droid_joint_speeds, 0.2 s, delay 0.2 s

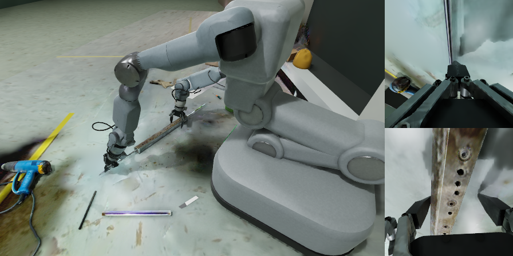R joints -33 73 -20 54 147 13 56, 472 -97 16, 6 24 -97, -99 -9 -8, 82. L joints -6 -71 139 -49 -60 14 -3, 551 438 22, 41 30 -86, -91 17 -38, 0. Camera -209 740 877, 42 -65 -63, -84 -55 0

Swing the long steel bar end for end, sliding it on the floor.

[-0.08, 0.02, 0.11, 0.06, -0.07, 0.04, 0.01, 0.22, 0.05, -0.05, 0.04, 0.17, 0.06, -0.07, 0.08, 1.00]
